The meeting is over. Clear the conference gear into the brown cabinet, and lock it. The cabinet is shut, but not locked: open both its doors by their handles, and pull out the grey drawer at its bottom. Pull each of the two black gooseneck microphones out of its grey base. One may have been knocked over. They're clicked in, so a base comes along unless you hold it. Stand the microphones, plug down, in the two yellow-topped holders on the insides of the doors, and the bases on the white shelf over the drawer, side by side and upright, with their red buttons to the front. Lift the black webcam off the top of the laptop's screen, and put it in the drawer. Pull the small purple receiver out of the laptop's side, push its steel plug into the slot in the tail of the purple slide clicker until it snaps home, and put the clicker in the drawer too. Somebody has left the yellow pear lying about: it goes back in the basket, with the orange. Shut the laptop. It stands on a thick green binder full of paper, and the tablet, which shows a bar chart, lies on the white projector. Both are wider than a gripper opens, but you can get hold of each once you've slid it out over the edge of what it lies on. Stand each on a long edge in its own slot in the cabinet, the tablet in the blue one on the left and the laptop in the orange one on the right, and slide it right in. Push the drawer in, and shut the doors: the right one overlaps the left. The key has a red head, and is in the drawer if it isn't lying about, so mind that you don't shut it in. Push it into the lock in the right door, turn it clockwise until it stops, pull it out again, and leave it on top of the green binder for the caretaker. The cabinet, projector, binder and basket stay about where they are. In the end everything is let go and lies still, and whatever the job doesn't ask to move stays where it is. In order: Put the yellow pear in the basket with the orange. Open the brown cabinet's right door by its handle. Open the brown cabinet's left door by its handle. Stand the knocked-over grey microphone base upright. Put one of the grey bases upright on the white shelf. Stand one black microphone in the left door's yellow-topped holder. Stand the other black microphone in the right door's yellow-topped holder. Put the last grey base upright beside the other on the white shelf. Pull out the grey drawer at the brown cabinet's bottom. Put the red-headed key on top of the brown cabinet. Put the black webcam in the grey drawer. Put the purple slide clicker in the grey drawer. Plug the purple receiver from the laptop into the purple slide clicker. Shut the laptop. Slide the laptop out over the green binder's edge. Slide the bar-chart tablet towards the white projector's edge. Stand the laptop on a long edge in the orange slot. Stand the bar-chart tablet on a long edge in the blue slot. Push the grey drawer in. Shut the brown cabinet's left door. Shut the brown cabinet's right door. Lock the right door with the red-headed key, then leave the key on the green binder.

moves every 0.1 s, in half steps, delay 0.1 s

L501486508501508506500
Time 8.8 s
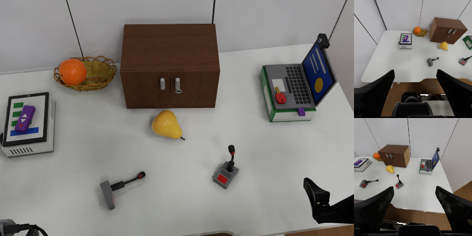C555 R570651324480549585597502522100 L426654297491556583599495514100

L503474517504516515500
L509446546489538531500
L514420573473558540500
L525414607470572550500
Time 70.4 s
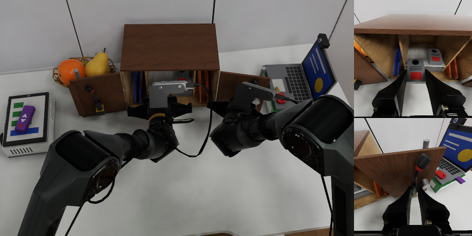C555 R543694399532551580593501462015 L486699406494536593600499507040

R496508499 L495506546
R498508502504504499490 L491510553
R500512502 L487512557
R498520502 L489512555
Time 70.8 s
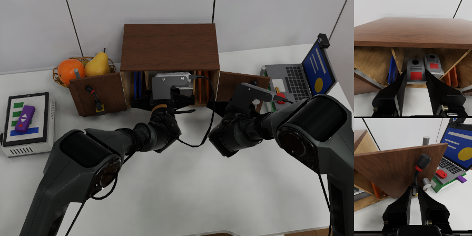C555 R543695400534549580592502460015 L487698414495535593600498506040

R498526500 L492512551498500502490
R500524498 L492516537
R500518500 L490520523
R502508500 L492520511
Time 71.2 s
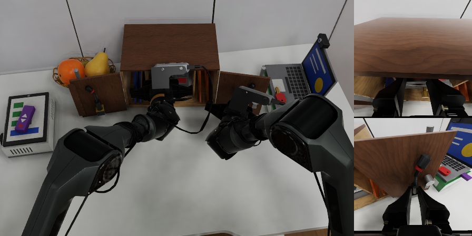C555 R542699400534550580592502460015 L486699421495536593600499506040

L493518505
L493512503
L493508503
L493506505
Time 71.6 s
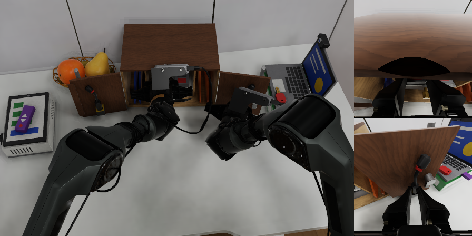C555 R542700400533550580592502461015 L486701421495536593600499506040

L493506503
L493506503
L495506503
L498504502
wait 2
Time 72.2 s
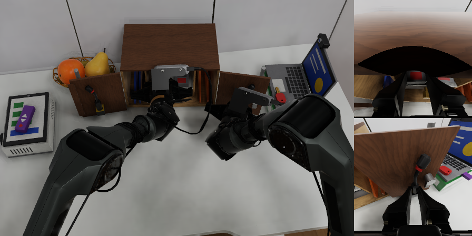C555 R542700400534550580592502461015 L486702421495536593600499506040

hold
R500500498500502500514 L500500500500500500514
R500500498500502500513 L500500500500500500506
R500500500500500500509
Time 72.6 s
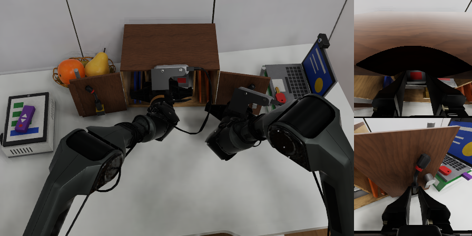C555 R542700400534549580592501460026 L486702421495536593600499506048

hold
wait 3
R495496491 L501500492
R492492485 L503498484
R489482468498498500500 L502496464
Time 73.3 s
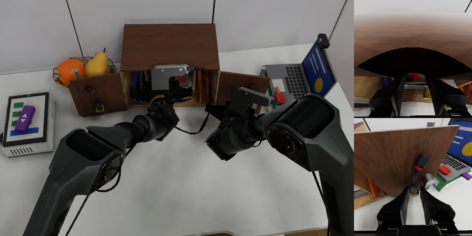C555 R542700400534549580592501460026 L486702421495536593600499506046

R485472453498496502500 L503490446
R507470444491482507500 L511488431502502500500
R529474444482470511500 L520488426
R533488449472452522500 L534510439500504500500
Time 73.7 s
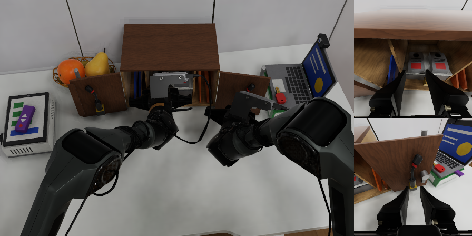C555 R543695392528554580594502466026 L486702412495538593600499506046

R523496455465440531500 L544528454498506500500
R509490467461432528500 L539538486498506500500
R504480476458430522500 L527546508
R531480499457440501500 L512540526
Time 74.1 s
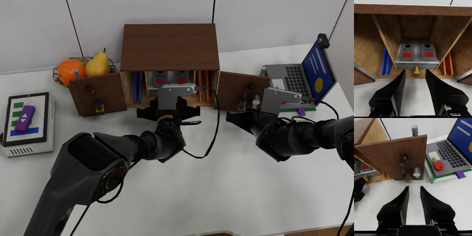C555 R548693388493570571599515495026 L492706408498538592600498503046

R563484514458452485500 L507528534
R592486545464468472500 L501516529
R609490566469482465500 L496512522
R598502556477492470500 L496508512
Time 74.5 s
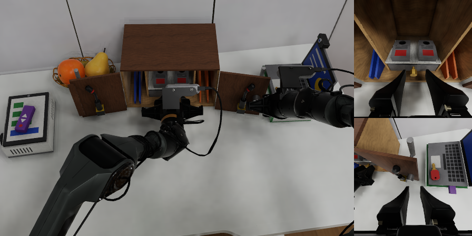C555 R561689397487583554599507513026 L494710413499538593600497502046

R577508535480498476500 L497508504
R543510511486500488500 L498506500
R520508499491500492500 L500506498
R507506493494498497500 L500506498
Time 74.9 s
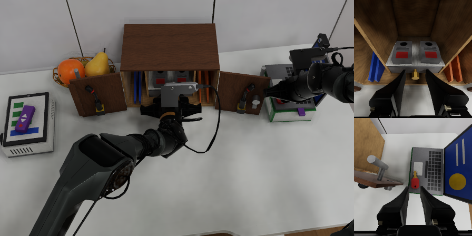C555 R569689402494587549599499514026 L493710414499538593600497503046

R503504494 L500506498
R503504494 L501506496
R503504494 L500504498
R501502496
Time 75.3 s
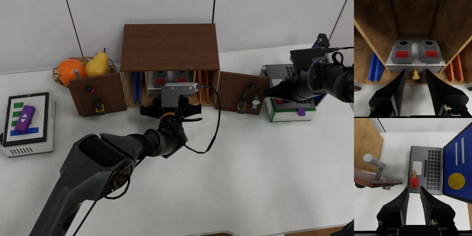C555 R570690401495588547599499514026 L493710414498538592600498503046

hold
hold
hold
hold
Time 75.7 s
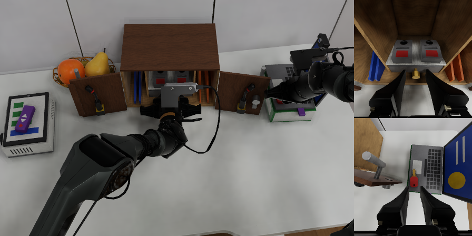C555 R570690401495588547599499514026 L493711414498538592600498503046

R499506504500502500513 L502500498500502500464
R497510506500502500513 L502500498500502500464
R494522513502502500507 L500500498500502500478
R491528521 L502498498500502502494
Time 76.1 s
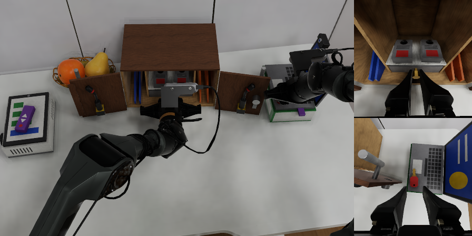C555 R570692401495589545599499514038 L493711414498538592600498503016

R492532525 L502500498500502502494
R492530527 L502500498500502502494
R490522523 L502500486
R491514519 L504500476
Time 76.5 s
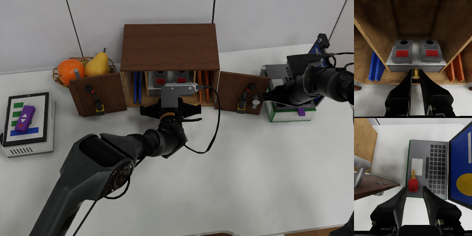C555 R570697404495589545599499513038 L493711414498538592600498503016

R492504513 L504502452
R492498511 L505502432
R492496509 L505502418
R493496507 L505502410
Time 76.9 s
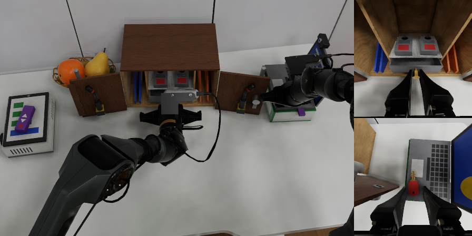C555 R570699405495589546599499513038 L493711405498539592600499503016

R493496507 L505502408500502498490
R493496505 L505502408
R493496505 L504502412500500498504
R498498502 L504502415
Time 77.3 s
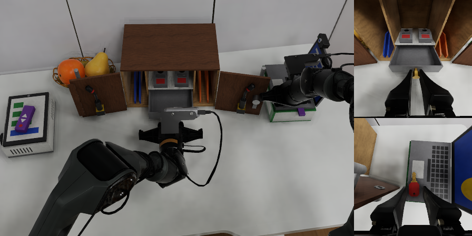C555 R569699406495588547599499513038 L493711391498539592600499503016

L503500434502500498490
L502500450
L503498470500500498504
L501498484
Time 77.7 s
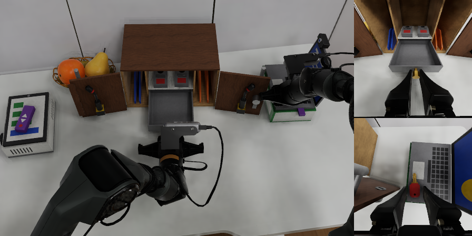C555 R569698406495588547599499513038 L493711383498538592600499503016

L502498490500500498490
L502498490
L502498490500500498504
L502498490
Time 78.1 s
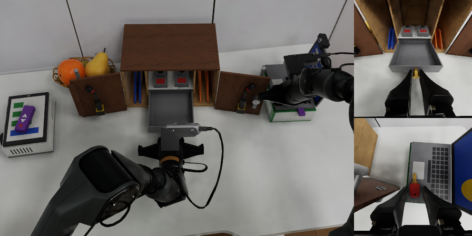C555 R569698406495588547599499513038 L493711383498538592600499503016

L501498494500500498490
hold
L500500498500500500504
hold
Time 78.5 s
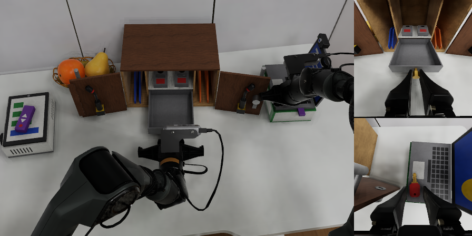C555 R569699406495588547599499513038 L493711382498538592600499503016

L500498500500500500490
hold
R500498500500500500462 L500498500500500500520
R498498502500500500462 L500498500500500500520
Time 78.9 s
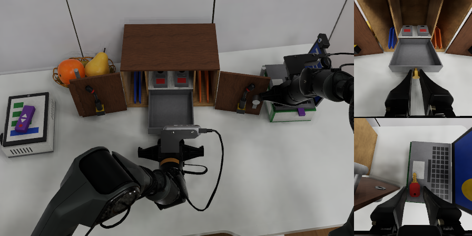C555 R569699406495588547599499513024 L494711381498538592600499503020

R500500500500500500477 L499488494500500500514
R500500500500500500478 L496478487
R500488500500500500478 L477460492496500501500
R498478500500500500478 L458444499494500501500
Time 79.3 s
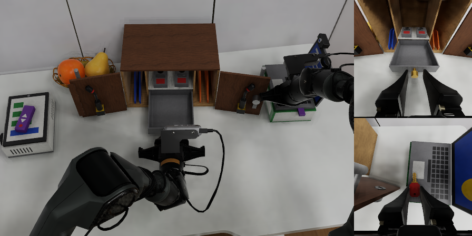C555 R569699406495588547599498513023 L494708380499538592600497502034

R496446487504500501490 L422434520489498502500
R494416477506498501490 L392428539486498502500
R485390453512496502490 L370428542485498504500
R481382432514494502490 L364426537485502504500
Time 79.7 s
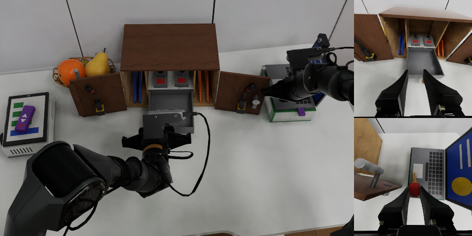C555 R569689404495586550599498513023 L483696382499544590600494504034

R457394442510486502490 L363428520489506506500
R437404461506480501490 L363428506489508506500
R404420495498472500490 L364434490491508509500
R379426521494466499490 L365440482490510511500
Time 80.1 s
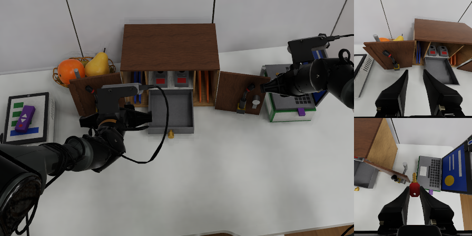C555 R559671396488583554597498523023 L458681385500550586600493505034

R366438541490466498490 L364470486486510514500
R364458551488468496490 L365496494479512515500
R367486559487472496490 L362530504471512516500
R367504570489474494490 L359548510467514515500
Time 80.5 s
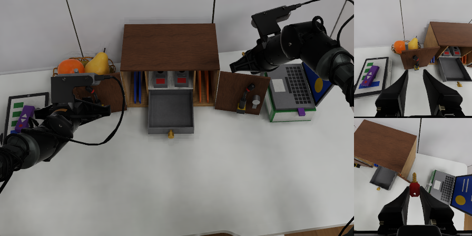C555 R536661406479585548591499541023 L435678383500559581600497502034

R372522564491476494490 L355554505466514513500
R375536557493478495490 L353560494466514511500
R407544536493484495490 L360558479469514505500
R434548522494490497490 L365552470469514503500
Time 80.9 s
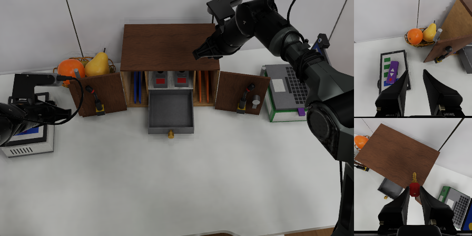C555 R518665416476587543586499551023 L414685382501571570600500498034

R468542509496494497490 L396540469478512500500
R487534504 L423528473484510499500
R495520505 L458518485490508500500
R495512503 L481510495496506501500
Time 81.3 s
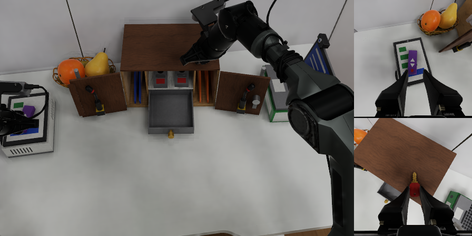C555 R512671417475588540584499554023 L397691377505579561600498494034

R495508503 L490506500497506504500
R498506502 L489504502
R498506502 L489504502
R498506502 L489504502
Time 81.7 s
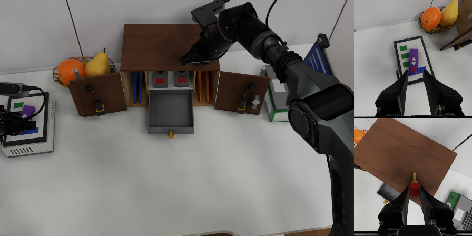C555 R512672418475588540584499554023 L397691377505580560600499493034

R498506502 L494504501
R498504502 L496502499
R498504500 L496502499
hold
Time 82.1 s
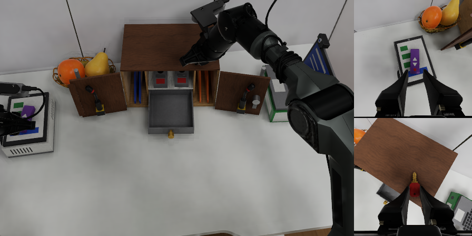C555 R512673418475588540584499554024 L396692377505580560600500491034

hold
hold
hold
R498500500500500500514 L501504504500500498510
R498500500500500500514 L503510509500500498510
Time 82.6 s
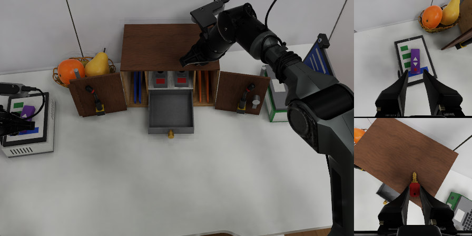C555 R512673418475588540584499555025 L396692377505580560600500491038

R500494498500500500512 L503522517500500498506
R503490496 L506532523
R519474497500504500500 L506536527
R535458496 L505534529
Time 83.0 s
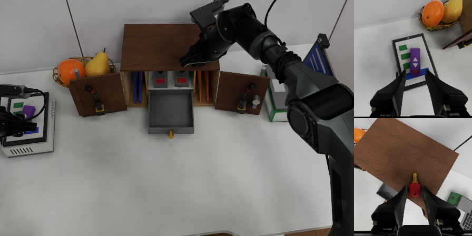C555 R512672418475588540584499555036 L397697379507581559599498490044

R579446501500512502500 L504524527
R616440509500520502500 L503516521
R650444514500528502500 L502506514
R662452512500530502500 L502500511
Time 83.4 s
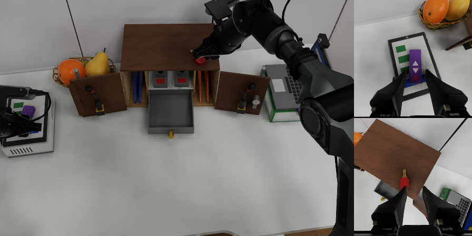C555 R526665419479588543588497548036 L397701382507581559599498490044

R665460505500530502500 L503498509
R662462498499530504500 L501498506
R661472506499530504500 L501498506
R658482515499530504500 L501498506
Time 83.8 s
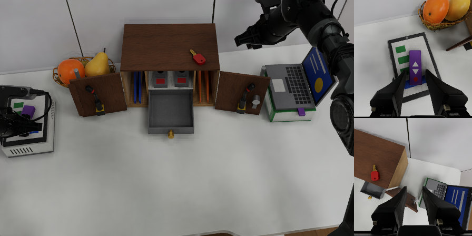C555 R553659421486587547595497532036 L397701382507580559600498490044

R659494522499530504500 L501498504
R658502526499530504500
R654506525502528502500
R649510520500528502500
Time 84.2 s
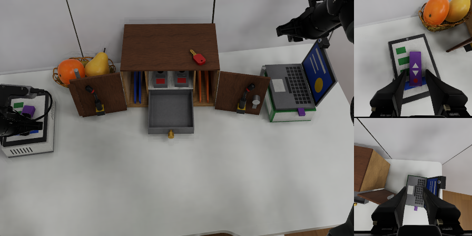C555 R580659425494587550599498516036 L397701383506580560600499491044

R616508511499522504500
R584504506501516504500
R542500501499508504500
R518496501
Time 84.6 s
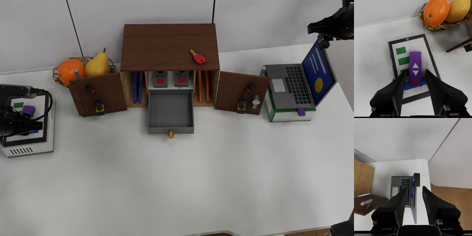C555 R596661427499587550600498506036 L397701383506580560600499491044

R506494501
R502496498
R503498496
R503498496
